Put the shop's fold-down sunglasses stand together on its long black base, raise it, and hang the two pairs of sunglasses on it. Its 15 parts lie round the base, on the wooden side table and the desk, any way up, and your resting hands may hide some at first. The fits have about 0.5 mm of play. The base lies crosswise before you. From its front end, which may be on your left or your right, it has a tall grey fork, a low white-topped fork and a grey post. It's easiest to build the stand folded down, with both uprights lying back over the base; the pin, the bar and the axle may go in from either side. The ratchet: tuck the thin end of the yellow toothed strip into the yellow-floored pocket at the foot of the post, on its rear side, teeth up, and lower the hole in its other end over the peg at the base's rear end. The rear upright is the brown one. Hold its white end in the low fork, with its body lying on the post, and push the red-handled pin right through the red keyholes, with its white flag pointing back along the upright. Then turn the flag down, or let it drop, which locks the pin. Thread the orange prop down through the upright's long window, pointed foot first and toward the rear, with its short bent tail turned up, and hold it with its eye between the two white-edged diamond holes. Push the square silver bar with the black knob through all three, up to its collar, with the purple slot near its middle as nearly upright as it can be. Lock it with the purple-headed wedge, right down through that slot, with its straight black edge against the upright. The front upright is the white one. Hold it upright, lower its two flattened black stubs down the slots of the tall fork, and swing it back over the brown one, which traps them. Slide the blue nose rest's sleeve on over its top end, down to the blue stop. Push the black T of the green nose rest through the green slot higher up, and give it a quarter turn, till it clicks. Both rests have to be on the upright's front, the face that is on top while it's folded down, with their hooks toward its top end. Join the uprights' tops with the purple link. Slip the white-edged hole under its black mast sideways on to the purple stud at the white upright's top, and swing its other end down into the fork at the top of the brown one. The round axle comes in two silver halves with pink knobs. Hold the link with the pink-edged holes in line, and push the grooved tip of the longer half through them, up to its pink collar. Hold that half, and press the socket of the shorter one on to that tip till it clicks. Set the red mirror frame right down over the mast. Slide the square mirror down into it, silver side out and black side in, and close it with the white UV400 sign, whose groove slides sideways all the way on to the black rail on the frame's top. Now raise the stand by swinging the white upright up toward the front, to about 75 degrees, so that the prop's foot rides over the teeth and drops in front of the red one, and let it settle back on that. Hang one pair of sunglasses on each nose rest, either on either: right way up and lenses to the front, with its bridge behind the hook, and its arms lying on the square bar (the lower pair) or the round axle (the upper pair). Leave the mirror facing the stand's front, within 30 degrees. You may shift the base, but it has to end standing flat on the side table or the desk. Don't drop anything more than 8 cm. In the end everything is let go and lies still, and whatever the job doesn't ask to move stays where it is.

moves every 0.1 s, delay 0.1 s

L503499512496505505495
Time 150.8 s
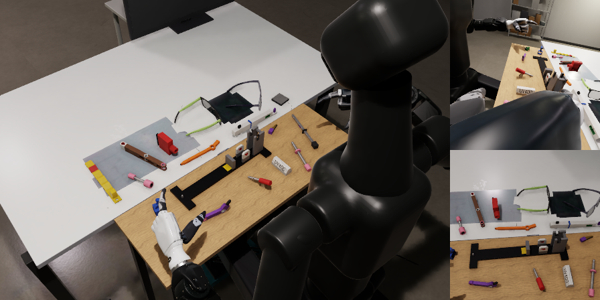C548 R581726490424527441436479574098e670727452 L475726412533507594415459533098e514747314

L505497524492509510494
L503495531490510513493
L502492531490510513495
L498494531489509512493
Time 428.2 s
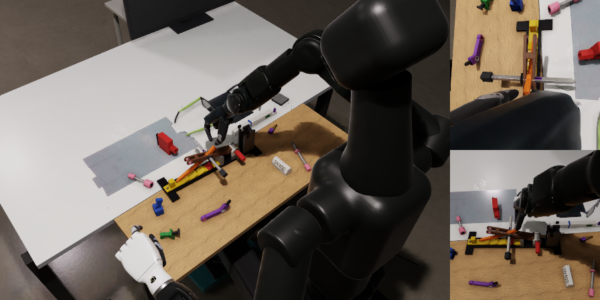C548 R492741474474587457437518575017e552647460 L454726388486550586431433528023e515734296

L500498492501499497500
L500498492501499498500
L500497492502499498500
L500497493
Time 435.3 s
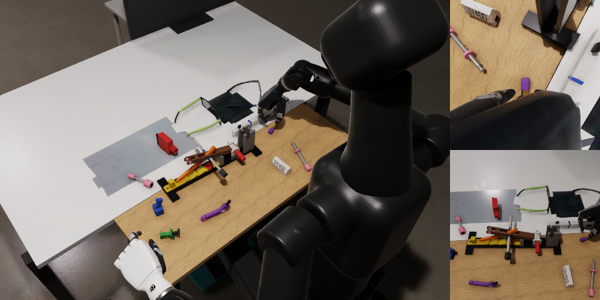C548 R542760514508591459410525537027e609713489 L454725384487548587428435525024e518733295

hold
hold
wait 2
R499505498
R499510497501500501500
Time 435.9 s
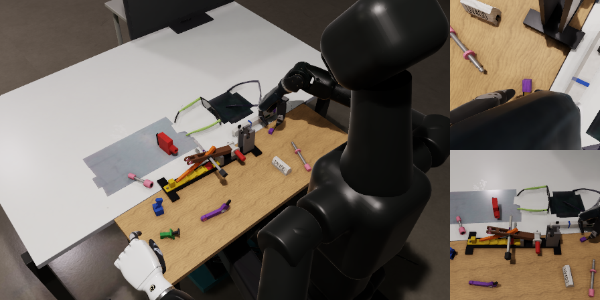C548 R541760514508591460410524536027e609714488 L454725384487548587428435525024e518733295

R499512496
R500510496e505497502
R500508496e504494504
R502506500
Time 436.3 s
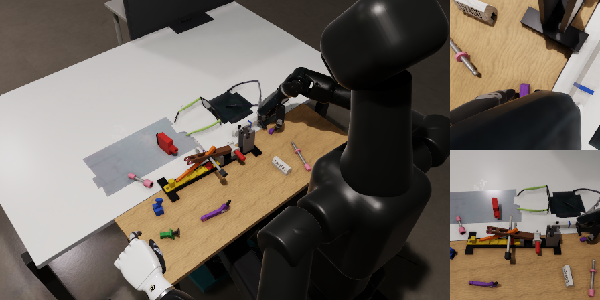C548 R541764512509591460410524535027e610715488 L454725384487548587428435525024e518733295

R502505501
R501507499
R501507498
R501506498e502497502
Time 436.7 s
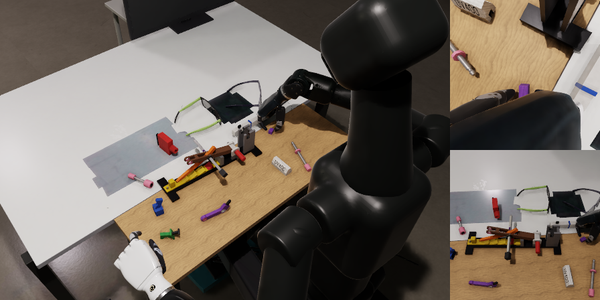C548 R541766512508592460409523536027e610714488 L454725384487548587428435525024e518733295

R501504499e502496502
R501502500
R501502500
R501502500
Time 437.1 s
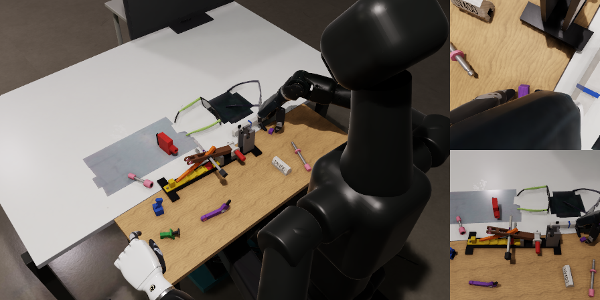C548 R541766512507592461409523536027e611714489 L454725384487548587428435525024e518733295

R501502500
R501502500
R501502500
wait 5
R501501499500500500489
R501502499500500500489
R501502499499500499492
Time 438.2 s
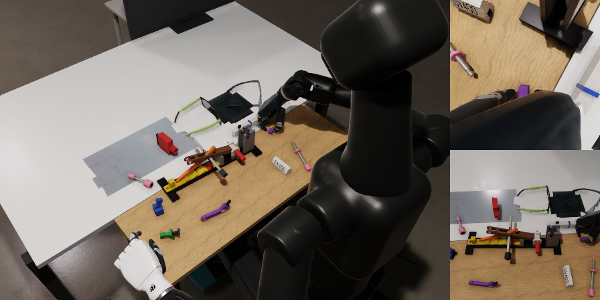C548 R540766512507592461409522536022e611714489 L454725384487548587428435525024e518733295

hold
hold
hold
hold
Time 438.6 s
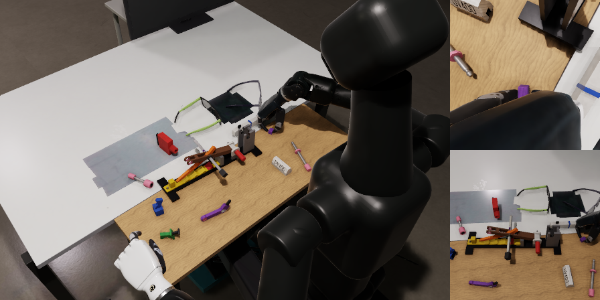C548 R541766512507591460410523536018e611714489 L454725384487548587428435525024e518733295

hold
R500500500500500500485
R500500500500500500485
R499499501500500501491
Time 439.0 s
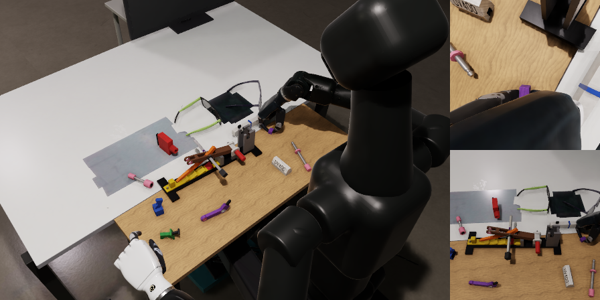C548 R541767512508591460410524536013e611714489 L454725384487548587428435525024e518733295

R499499501501500501491
R499500501501500501491
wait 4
R500479500
R500457500
R498464503
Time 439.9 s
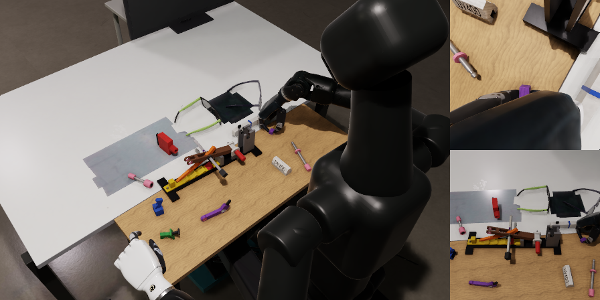C548 R542762510510590458410526536013e611713489 L454725384487548587428435525024e518733295

R496479507
R499494503
R500497501
R499498500
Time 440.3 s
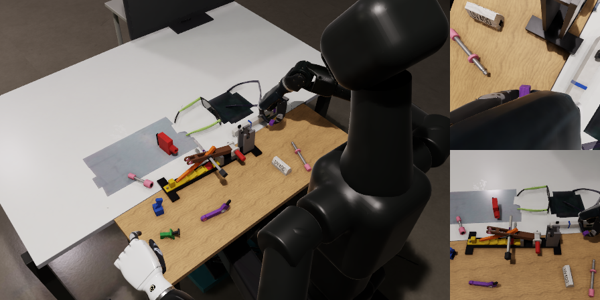C548 R541756512507591459410523536013e610707492 L454725384487548587428435525024e518733295

R499498500
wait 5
R490488495498499503492e496492503
R470464483494496508492e489475509
R457443476493493512492e483460513
R463445482497494511492e485462511
R482468496502497505492e493478506
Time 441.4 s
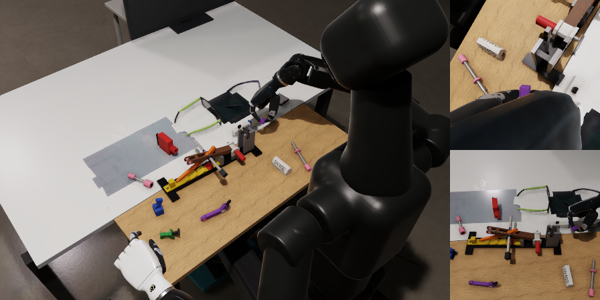C548 R528741503500587450405515528013e608701494 L454725384487548587428435525024e518733295

R496490502
hold
hold
hold
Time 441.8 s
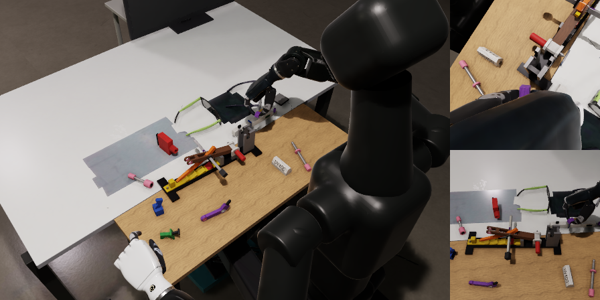C548 R527739503499587452405514527013e606696495 L454725384487548587428435525024e518733295

hold
R497499498499500501492e500499500
R488494490496499504492e496496501
R476487479493497507492e490491501
R466478471492496510492e485486501
R460473464490496511492e480482501
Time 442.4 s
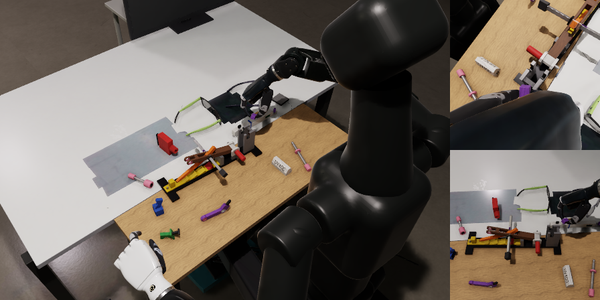C548 R520735495493582443403509524013e603694495 L454725384487548587428435525024e518733295

R459470461488497511492e478479500
R460469462488499510492e477477499
R463469466489501508492e478477498
R468472471490501507492e479478497
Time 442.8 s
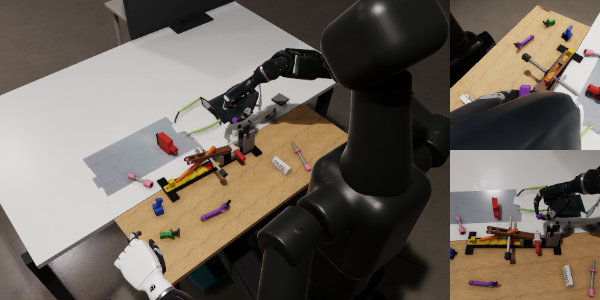C548 R503723478482566427403499523013e595686495 L454725384487548587428435525024e518733295

R474476476492502505492e482480497
R481483484495502503492e486484497
R488489490497501502492e491489498
R494495495e495495499
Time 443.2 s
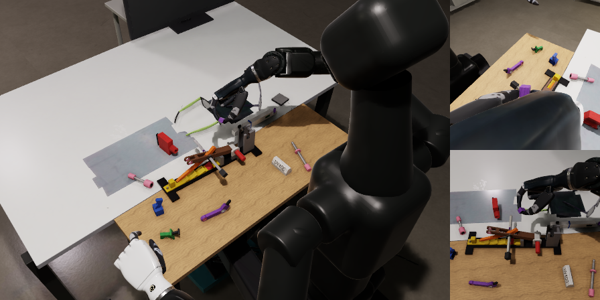C548 R497717472478559422403497526013e591681494 L454725384487548587428435525024e518733295

R497498498
R498499499
R498499499
R499499499
R499499499
hold
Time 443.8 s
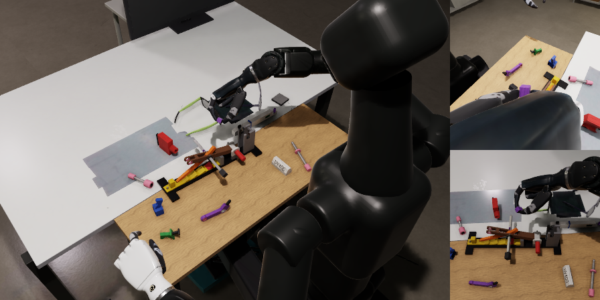C548 R496717472477559423403497526013e590680494 L454725384487548587428435525024e518733295

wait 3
R497500499499501500492e499500500
R491502496496503501492e495502498
R482506493493507502492e490505496
R476511491491510502492e485508494
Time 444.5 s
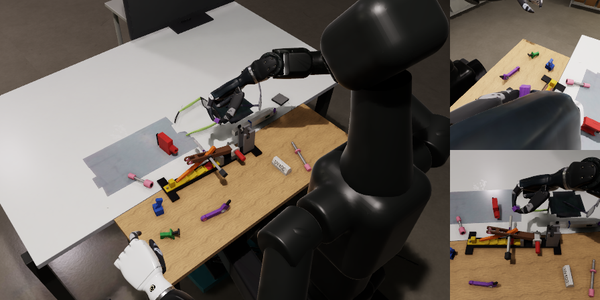C548 R491717470470552420406496533013e587681493 L454725384487548587428435525024e518733295

R472517489490513501492e481510492
R472522490489515500492e479511490
R474528491490516498492e479512489
R477531494492516496492e479512488
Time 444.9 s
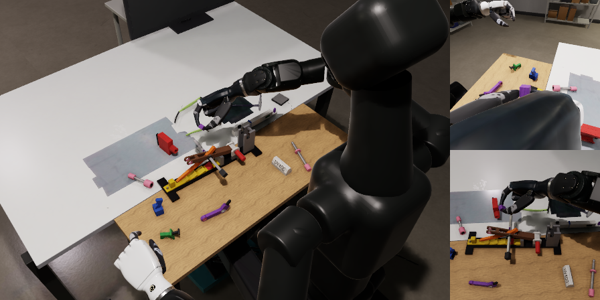C548 R480724468451540423416502554013e580684490 L454725384487548587428435525024e518733295

R481532495494515496492e480512488
R486529496495513496492e483510489
R492525496497510495492e487508491
R496517498499506496492e492505494
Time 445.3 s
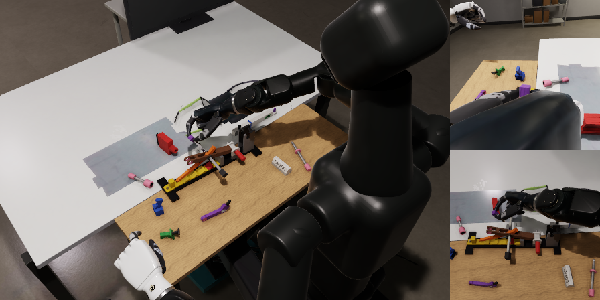C548 R475733467441539429426509567013e575687487 L454725384487548587428435525025e518733295

R498508498e496503497
R500503500
R501502501
R501502502
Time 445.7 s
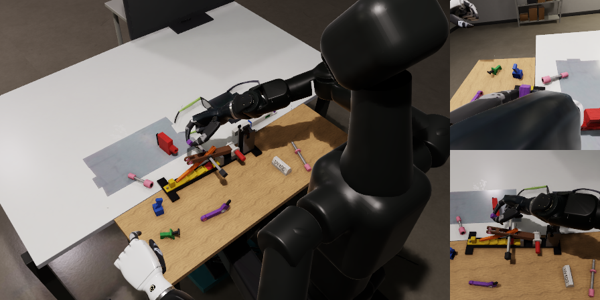C548 R474735466440539430427510568013e573688485 L454725384487548587428435525025e518733295

R501502501
R501502501
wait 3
R502503502
R503505502
